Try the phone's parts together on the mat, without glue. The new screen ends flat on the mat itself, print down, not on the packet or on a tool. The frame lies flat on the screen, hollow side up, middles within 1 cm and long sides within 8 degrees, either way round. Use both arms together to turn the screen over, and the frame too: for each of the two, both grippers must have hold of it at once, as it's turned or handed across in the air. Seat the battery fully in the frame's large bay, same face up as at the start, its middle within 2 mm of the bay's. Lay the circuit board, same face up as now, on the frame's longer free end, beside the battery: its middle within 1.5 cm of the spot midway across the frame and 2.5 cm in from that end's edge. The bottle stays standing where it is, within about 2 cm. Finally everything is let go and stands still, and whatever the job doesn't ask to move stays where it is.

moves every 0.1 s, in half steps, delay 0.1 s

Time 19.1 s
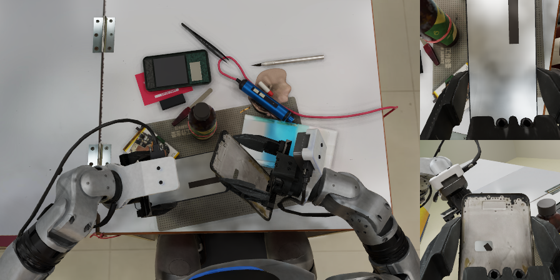C577 R506685284405491531526536590073e574703238 L486711276561577516521504402072e432683237

R517402571506494575490 L554560477489502514490
R518408576506494573490 L526554485492500510490
R515414577506494571490 L512544492496498507490
R515426571506496565490 L500528500501496504490
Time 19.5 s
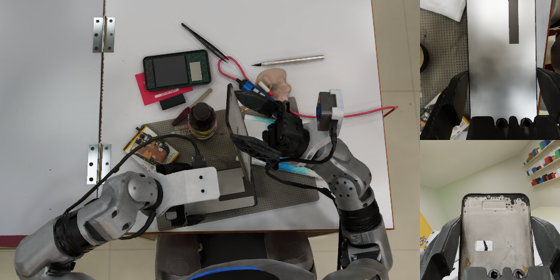C577 R508668297418450526505540592073e563707247 L496719272557581510518499402072e439689245

R512436564503496558490 L500514500
R511450550504496546490 L500506502e496492501
R511458541504498538490 L500504500e496488501
R509472523503500521490 L501504494
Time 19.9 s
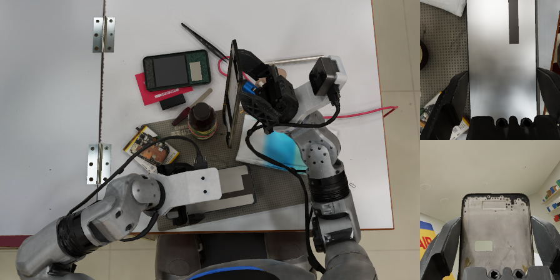C577 R508658307437426523489538592073e552706256 L496721273556582512519502402072e439690245

R506482508504502511490 L501504494
R505486497505500505490
R503484497505500503490
R501486496
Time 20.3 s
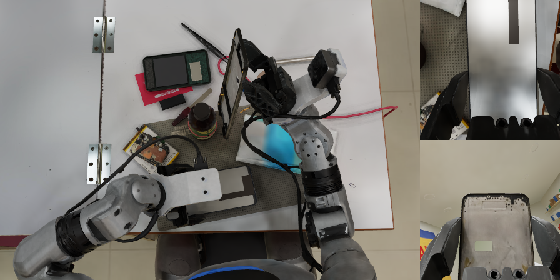C577 R509657310442422524487538592073e549706258 L497722273556582511519501402072e438689245

R501486496
R501488496
R501490496
R500494498
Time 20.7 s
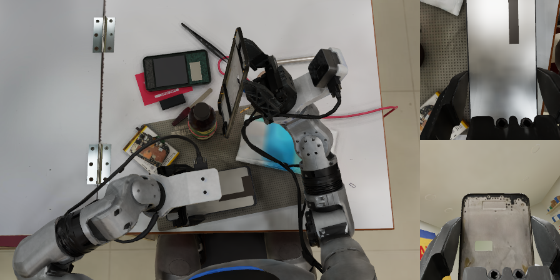C577 R509656310443421523487537592073e549705259 L496722272556582511519500402072e438689245

hold
hold
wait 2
L503514497
L503528495498502500490
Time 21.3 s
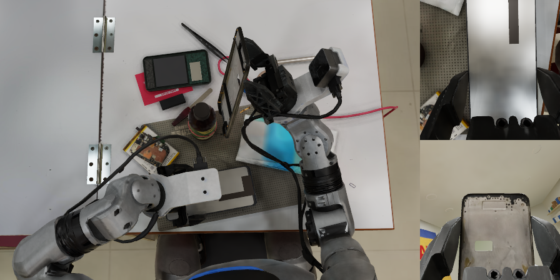C577 R509655309443421522486536592073e549705259 L496722272556582511519500402072e438689245

L503534497
L502532502
L500526500
L500520502
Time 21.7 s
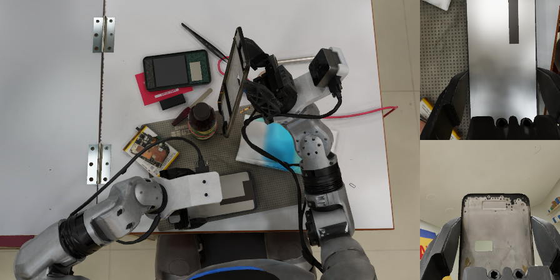C577 R509655309443421522487536592073e549705259 L497727271557582509518498402072e438691243

L500510502
L500506502
L500504502500500500514
L500504500500498500511
